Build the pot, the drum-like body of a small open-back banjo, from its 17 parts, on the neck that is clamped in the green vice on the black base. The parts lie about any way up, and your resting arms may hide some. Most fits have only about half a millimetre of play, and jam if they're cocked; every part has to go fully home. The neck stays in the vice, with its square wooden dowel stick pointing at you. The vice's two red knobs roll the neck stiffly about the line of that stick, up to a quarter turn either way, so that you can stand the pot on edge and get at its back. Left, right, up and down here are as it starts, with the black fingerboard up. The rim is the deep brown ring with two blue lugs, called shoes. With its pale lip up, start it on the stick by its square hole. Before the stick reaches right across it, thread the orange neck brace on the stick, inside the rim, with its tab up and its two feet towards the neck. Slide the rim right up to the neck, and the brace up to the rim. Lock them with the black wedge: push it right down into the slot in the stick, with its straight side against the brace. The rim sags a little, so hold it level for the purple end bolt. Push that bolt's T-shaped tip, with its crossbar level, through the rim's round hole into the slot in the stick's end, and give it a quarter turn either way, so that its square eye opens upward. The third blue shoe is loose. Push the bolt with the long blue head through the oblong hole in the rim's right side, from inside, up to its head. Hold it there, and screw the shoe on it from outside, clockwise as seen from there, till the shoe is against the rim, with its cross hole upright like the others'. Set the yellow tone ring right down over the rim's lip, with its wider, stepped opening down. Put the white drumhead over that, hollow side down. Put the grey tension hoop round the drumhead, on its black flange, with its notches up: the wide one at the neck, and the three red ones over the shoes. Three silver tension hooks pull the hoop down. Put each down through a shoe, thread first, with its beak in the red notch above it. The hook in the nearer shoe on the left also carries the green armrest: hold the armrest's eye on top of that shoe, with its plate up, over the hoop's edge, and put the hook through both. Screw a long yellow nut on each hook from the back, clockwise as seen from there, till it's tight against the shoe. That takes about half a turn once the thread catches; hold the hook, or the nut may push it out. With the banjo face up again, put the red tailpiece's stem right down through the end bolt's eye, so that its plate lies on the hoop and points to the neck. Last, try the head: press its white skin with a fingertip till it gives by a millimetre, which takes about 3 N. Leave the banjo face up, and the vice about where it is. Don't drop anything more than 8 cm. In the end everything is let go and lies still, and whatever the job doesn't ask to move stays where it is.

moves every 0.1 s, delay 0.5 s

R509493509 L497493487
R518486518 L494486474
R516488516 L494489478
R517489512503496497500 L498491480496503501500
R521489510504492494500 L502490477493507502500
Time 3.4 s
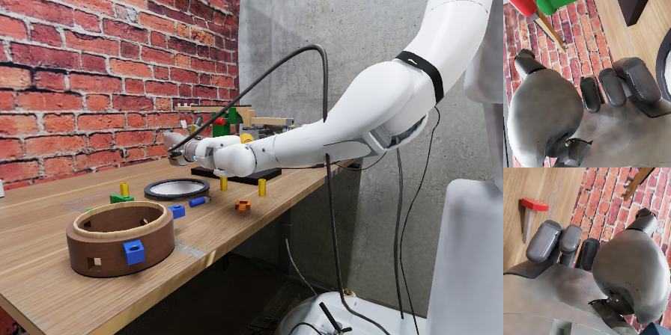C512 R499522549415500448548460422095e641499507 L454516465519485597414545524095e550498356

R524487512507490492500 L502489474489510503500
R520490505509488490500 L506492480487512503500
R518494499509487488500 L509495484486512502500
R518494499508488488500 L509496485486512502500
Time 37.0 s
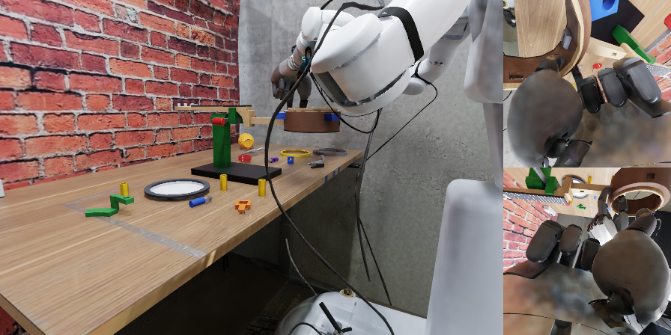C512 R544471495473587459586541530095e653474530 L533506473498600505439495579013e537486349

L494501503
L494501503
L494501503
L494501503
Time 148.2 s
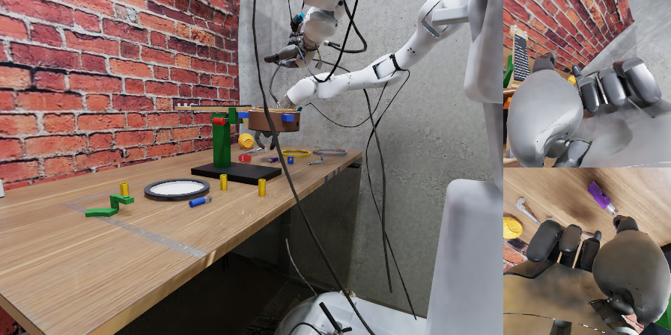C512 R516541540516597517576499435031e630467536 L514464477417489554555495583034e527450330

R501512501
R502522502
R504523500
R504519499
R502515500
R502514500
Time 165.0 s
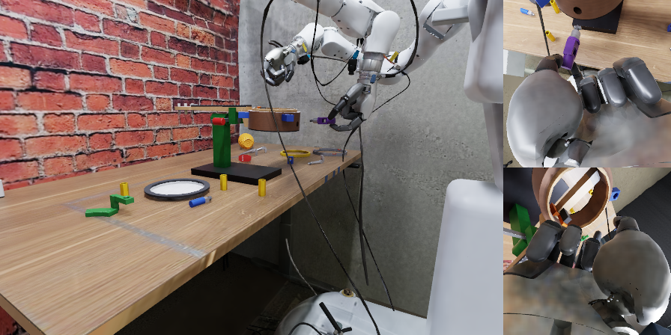C512 R522482472518581444597476496031e632465537 L555510451409540490532584545015e518424418

R510510488505496503500 L496497501
R510508489504496502500 L497498500
R508506491502497502500 Le510479504
R506505493502498502500 Le513474505
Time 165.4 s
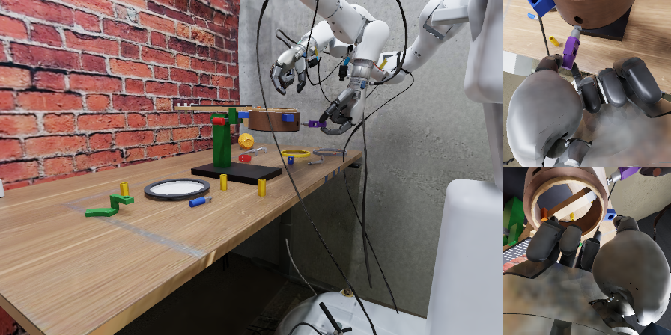C512 R529489464515591462599486505031e635465537 L550512453408536485527586543015e521419420

R505505494502498501500 L496498501
R505504494502497501500 L496499500
R505504494502497502500 Le508487502
R505504494502498501500 Le509484503
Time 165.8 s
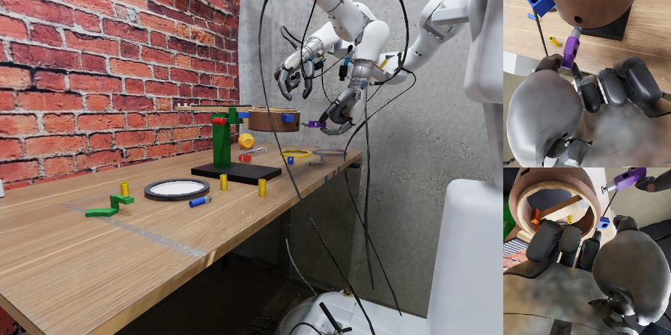C512 R533493461513594469599489510031e636465537 L550512453408536486527586543015e524412422

R503502496 L498498500
R501501498
hold
hold
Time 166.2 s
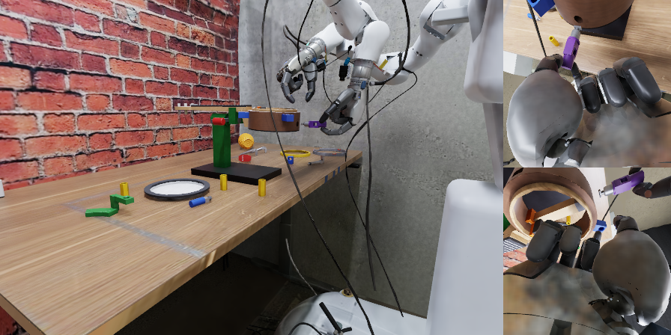C512 R534495459512596473599491512031e637465537 L550512453408536486527586543015e527406423

hold
hold
hold
Le508488502
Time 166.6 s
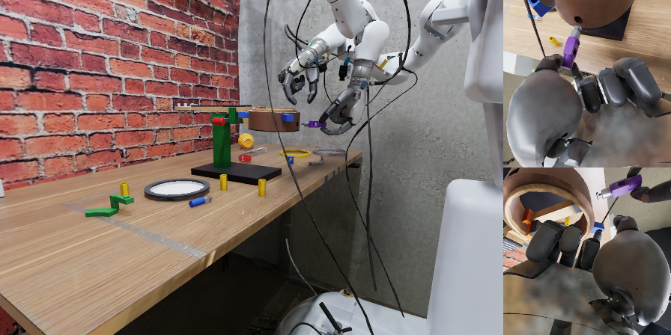C512 R535496458512596475599491513031e637465537 L550512453408536486527586543015e530402424

Le518477505
L497498501e524471506
L495498501e526472505
L495498502e527474505
L496498502
L496498502
L498499501
hold
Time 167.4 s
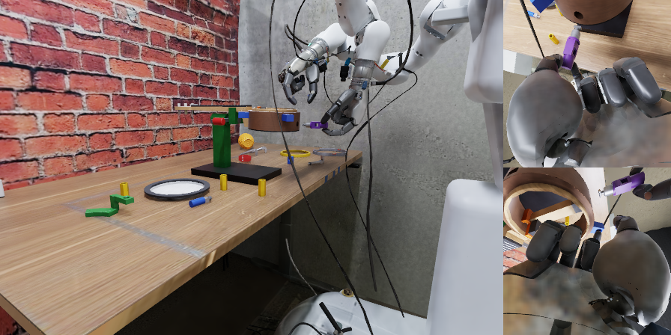C512 R535496458512596474599491513031e637465537 L551512452408537486528586543015e536395426

hold
L498500501
L495501501501501501490
L493501502501502502490
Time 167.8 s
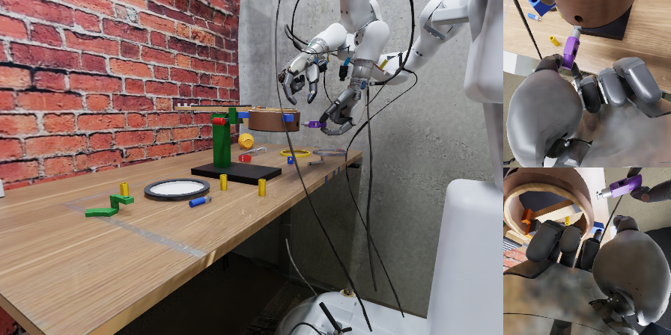C512 R535496458512596474599491513031e637465537 L550512453408536486527586543015e542389427

L494501501e490509498
L497501500e490509498
L502502499
L502501500
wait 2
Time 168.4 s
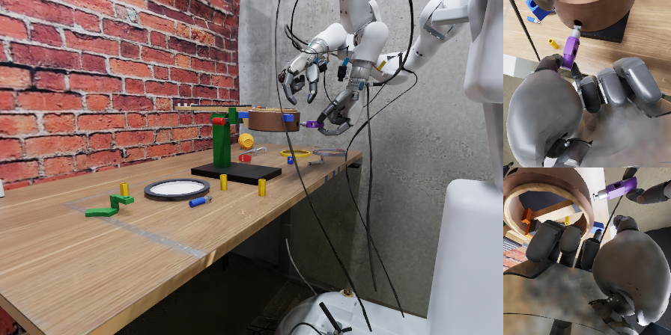C512 R535496458512596474599491513031e637465537 L547511454407533487525586544015e541390427

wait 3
L502500500500501501490
L502501499
L502501499
Le496504499
Le496504499
hold
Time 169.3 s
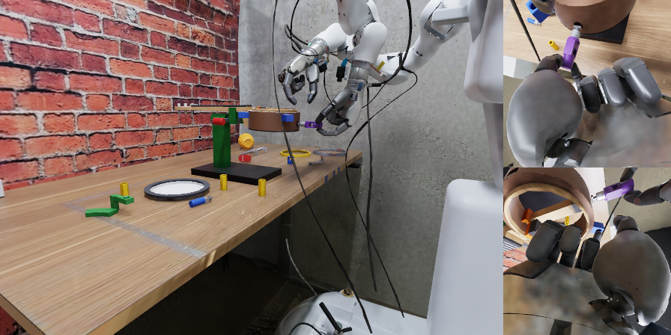C512 R535496458512596474599491513031e637465537 L547512454407534487526586543015e539391427

hold
hold
L498500501
L496500502
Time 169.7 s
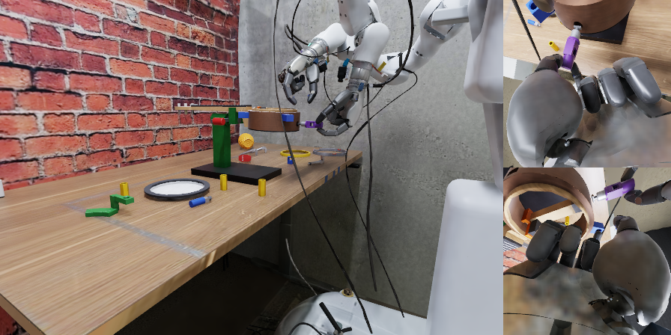C512 R535496458512596474599491513031e637465537 L548512453406533488525587543015e539392427

L495500502
L495500502e492505497
L495500502e490507496
L496500503
L497500504
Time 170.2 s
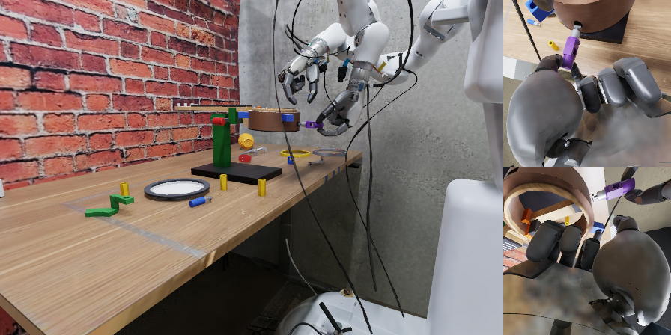C512 R535496458512596474599491513031e637465537 L547512454406533488525587543015e538393427

L496499504
L497500502
L498500501
hold
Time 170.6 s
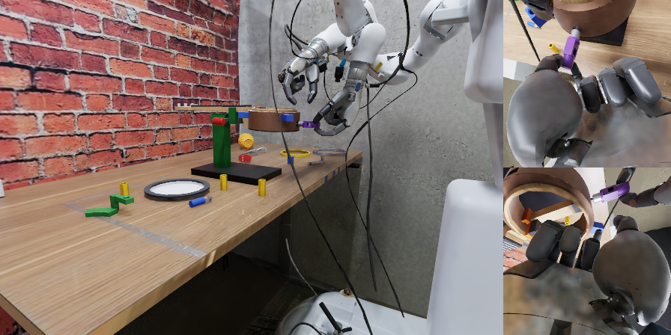C512 R535496458512596474599491513031e637465537 L545512454406533488525587543015e536394426

hold
L499499501500499499490
L499497502
L498496502499499498490
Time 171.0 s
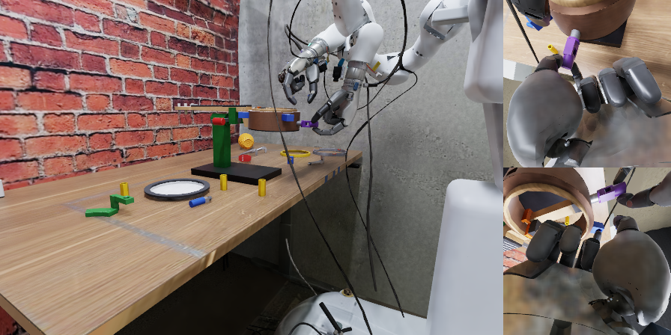C512 R535496458512596474599491513031e637465537 L545512455406533488525587543015e535394426

L499495503499499497490
L499496503
L500498502
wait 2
L499499501
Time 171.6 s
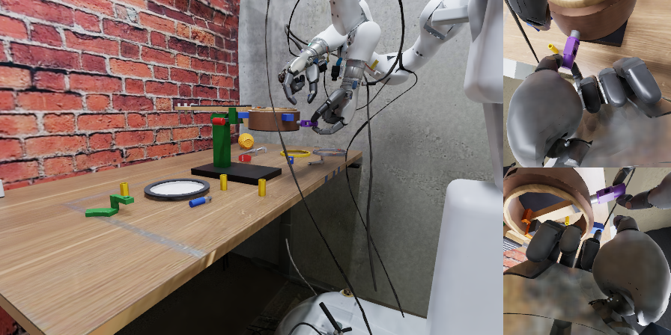C512 R535496458512596474599491513031e637465537 L544511455407535487527587542015e535394425

L497499502
L496499503
L496498503
L496499503
L495499503
L500500500500500500490
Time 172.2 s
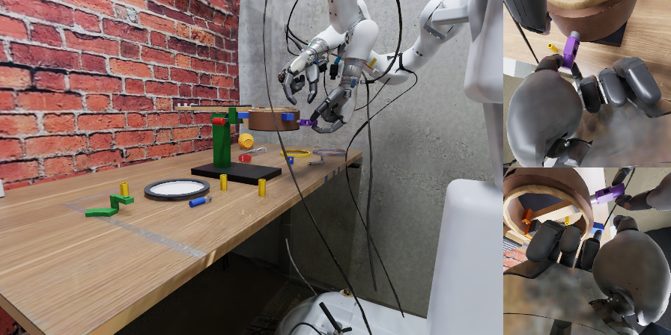C512 R535496458512596474599491513031e637465537 L544511456408537487528586542015e534394424

hold
hold
hold
L500499500
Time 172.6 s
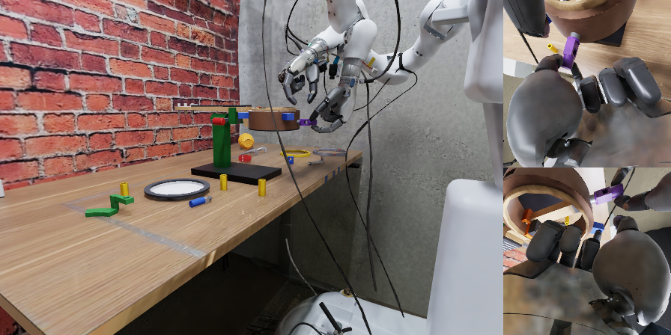C512 R535496458512596474599491513031e637465537 L544510456408537487529586542015e534394424

L501499499500499502490
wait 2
L499499501
L497499501
L497499502
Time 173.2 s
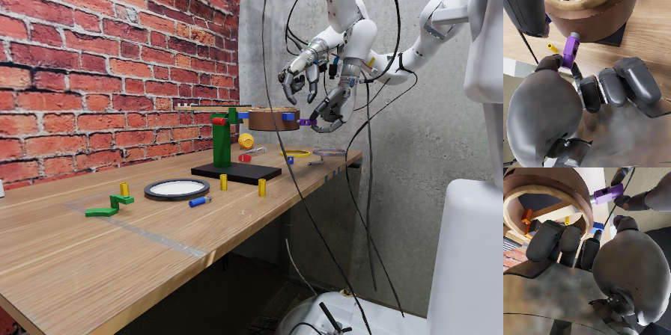C512 R535496458512596474599491513031e637465537 L544510456408537486528586542015e534394424

L496500502
L495500503
L495500502
L495500502e494504497
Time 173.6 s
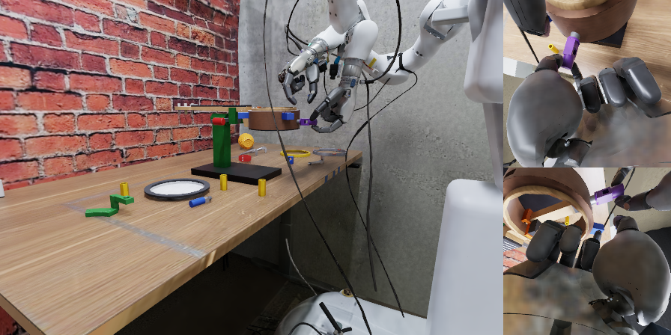C512 R535496458512596474599491513031e637465537 L544510456408536486527587542015e535394425

L495500502e494505497
L495499502
L496499502
L497500502
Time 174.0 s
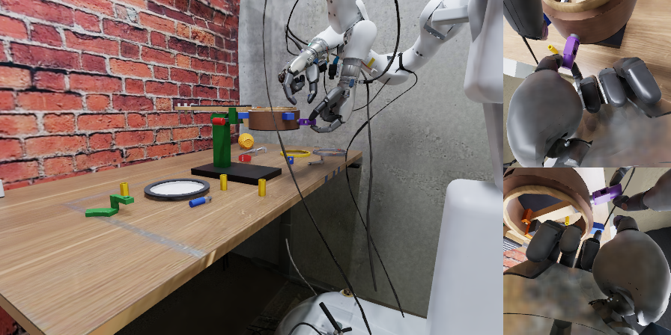C512 R535496458512596474599491513031e637465537 L543510457408536486527587542015e535394425

L497500502
L497500502
L497499502
L498499502
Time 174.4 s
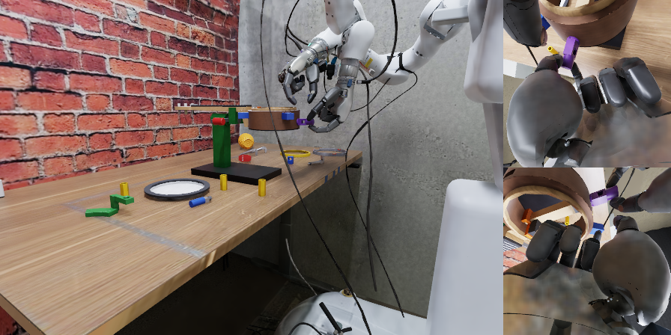C512 R535496458512596474599491513031e637465537 L542510457408536486527587542015e533395424

L498499502
L497499502
L497499501
L498499502506500496490
L498499502512500493490
L497499501515500491490
L497499500515500492490
L497499500515500492490
L497499500515500492490
L497499500515499491490
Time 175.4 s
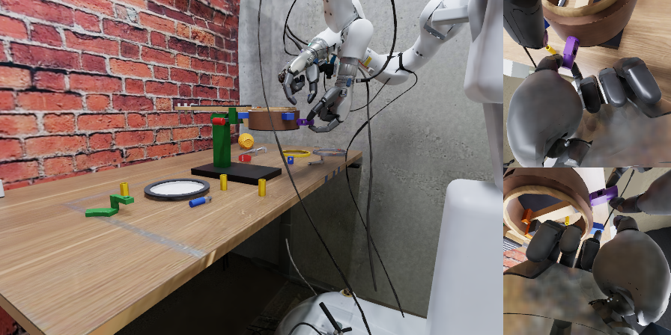C512 R535496458512596474599491513031e637465537 L542510458410542489532582548015e529394418

L497499500515499491490
L497499500514499492490
L497499500514499492490
L498499500515499491490
